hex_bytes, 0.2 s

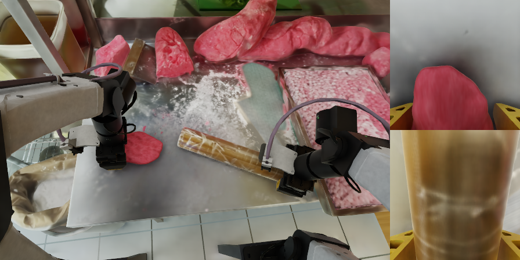R 259 533 162, -11 98 17, 30 -13 94, 58. L -185 548 218, -17 98 -4, -17 1 98, 64. Camera 561, 5 89 46, 100 -5 0

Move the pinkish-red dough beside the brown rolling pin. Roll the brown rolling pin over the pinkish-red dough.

800800800800800800D0380A8097C4800800800BDA
